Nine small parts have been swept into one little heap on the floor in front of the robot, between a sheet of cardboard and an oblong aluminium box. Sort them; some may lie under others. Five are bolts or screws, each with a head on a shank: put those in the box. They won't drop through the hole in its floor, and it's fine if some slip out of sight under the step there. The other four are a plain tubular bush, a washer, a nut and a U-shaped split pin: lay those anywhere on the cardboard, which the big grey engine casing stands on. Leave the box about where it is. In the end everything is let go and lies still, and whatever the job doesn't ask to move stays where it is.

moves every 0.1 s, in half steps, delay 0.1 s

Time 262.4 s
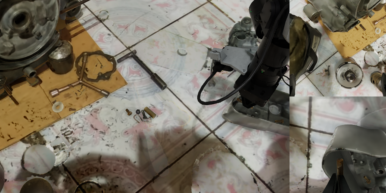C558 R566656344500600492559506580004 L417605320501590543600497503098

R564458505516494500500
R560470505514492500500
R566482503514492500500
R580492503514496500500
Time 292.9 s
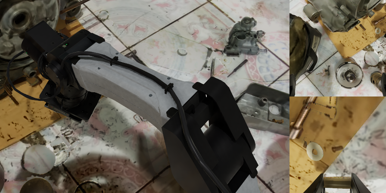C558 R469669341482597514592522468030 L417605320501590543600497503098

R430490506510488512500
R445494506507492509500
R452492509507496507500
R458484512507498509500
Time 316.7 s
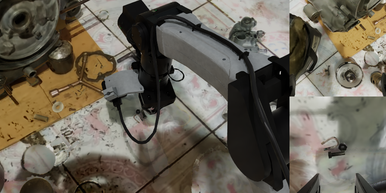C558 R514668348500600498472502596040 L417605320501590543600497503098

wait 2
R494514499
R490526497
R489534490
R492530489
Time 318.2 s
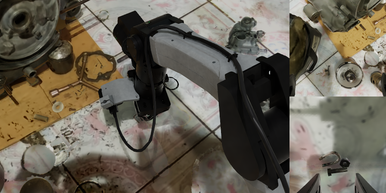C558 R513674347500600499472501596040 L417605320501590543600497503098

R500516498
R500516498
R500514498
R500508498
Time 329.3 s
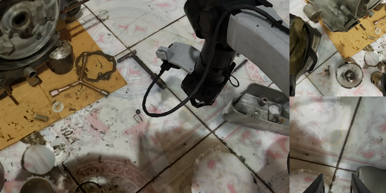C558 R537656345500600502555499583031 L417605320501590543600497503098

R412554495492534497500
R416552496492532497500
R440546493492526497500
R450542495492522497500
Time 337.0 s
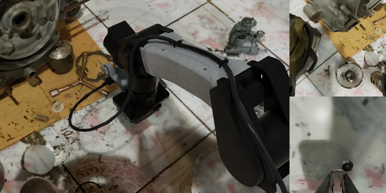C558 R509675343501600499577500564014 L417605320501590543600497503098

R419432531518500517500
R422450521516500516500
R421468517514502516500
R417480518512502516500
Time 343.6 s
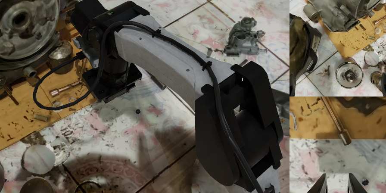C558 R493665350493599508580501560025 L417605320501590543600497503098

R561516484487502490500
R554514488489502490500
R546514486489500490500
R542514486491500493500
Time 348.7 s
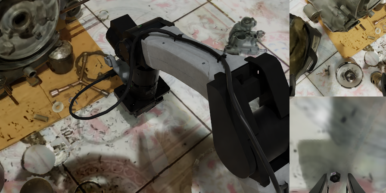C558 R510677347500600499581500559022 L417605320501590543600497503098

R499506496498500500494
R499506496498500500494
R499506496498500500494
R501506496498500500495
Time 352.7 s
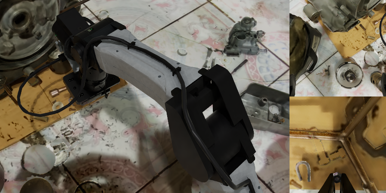C558 R480676356485598516581503559010 L417605320501590543600497503098

R482488497
R482488499
R482490497503500505514
R482488497503500505509
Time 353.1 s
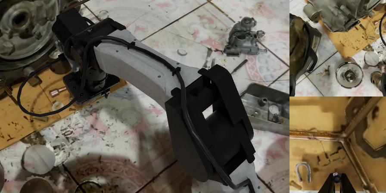C558 R479676356485598516580503559012 L417605320501590543600497503098

R486490500
R491490505
R490490503
R490490503
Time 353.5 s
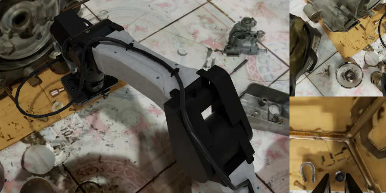C558 R478676356484597516580503559019 L417605320501590543600497503098

R494490499
R494490499
R494492499
R494492499
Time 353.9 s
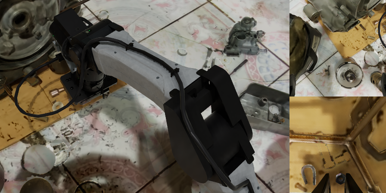C558 R478676356484597517581503559019 L417605320501590543600497503098

R496492499
R498492502
R500492502
R499492504
R499492504
R499492504
R499492504
R500492502
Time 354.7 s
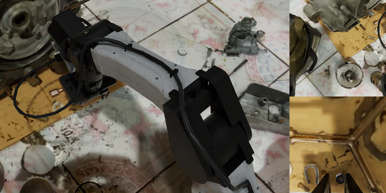C558 R477675356483597517581503559019 L417605320501590543600497503098

R500494502
R500494502
R500494502
R500496502
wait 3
R499468506504500503500
R497438510505500505500
R524410503502500500540
R551390493498500498540
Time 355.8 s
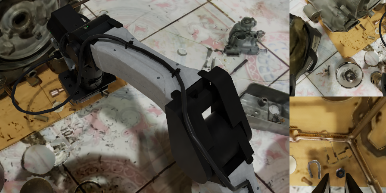C558 R478672355484598516581503559030 L417605320501590543600497503098

R566398487498498498540
R573406496502500500540
R582428490498500498528
R569464482493498495508
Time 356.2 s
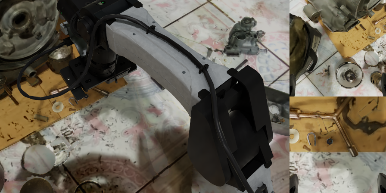C558 R487657353487598514581502559094 L417605320501590543600497503098

R568478477491498493500
R575480472489496492500
R585468468489498492500
R568466479492498497500
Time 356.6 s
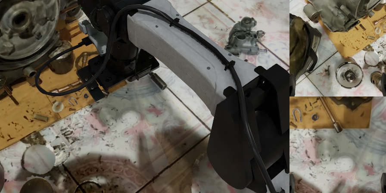C558 R498653349492599509581501559098 L417605320501590543600497503098

R566464477494498497500
R571470472491496495500
R579470467489498492500
R564474477493498495500
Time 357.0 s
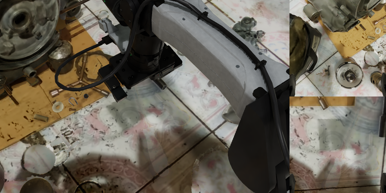C558 R508647346496600505581501559098 L417605320501590543600497503098

R555476480494498497500
R551482481494496497500
R551484481494498497500
R545486484494498497500
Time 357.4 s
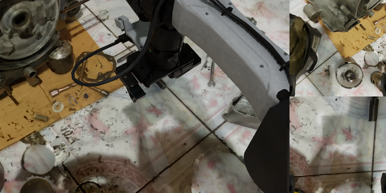C558 R515643344498600502581500559098 L417605320501590543600497503098

R539488483494498497500
R533492484
R530492486
R532492486496500497500
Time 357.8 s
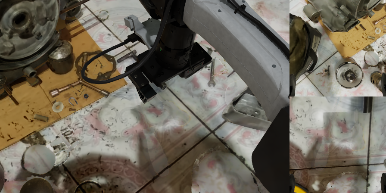C558 R519641342499600501580501559098 L417605320501590543600497503098

R532492486
R532492488
R526494490
R522496489
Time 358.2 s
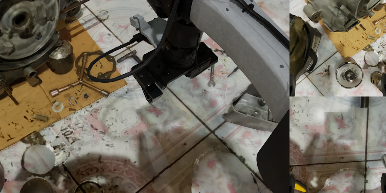C558 R522640342499600500581501559098 L417605320501590543600497503098

R518500488
R518502488
R518500490
R513498494
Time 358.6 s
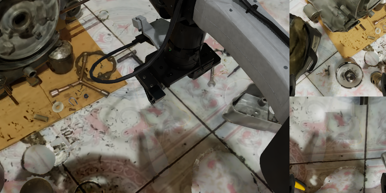C558 R523640341499600499580501559098 L417605320501590543600497503098

R507498497
R503500496
hold
hold
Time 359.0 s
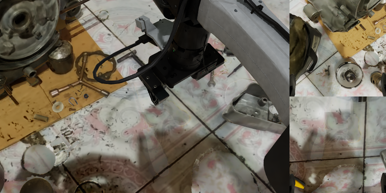C558 R524639340500600499580501559098 L417605320501590543600497503098

hold
hold
hold
hold
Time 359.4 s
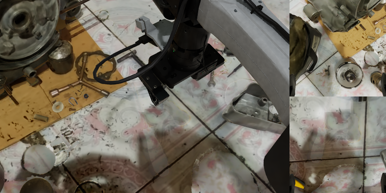C558 R524639340500600499580501559098 L417605320501590543600497503098

hold
hold
hold
hold
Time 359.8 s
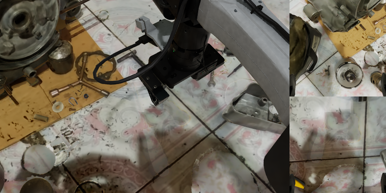C558 R524639340500600499580501559098 L417605320501590543600497503098

hold
hold
hold
hold
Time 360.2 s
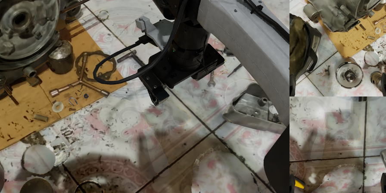C558 R524639340500600499580501559098 L417605320501590543600497503098

done
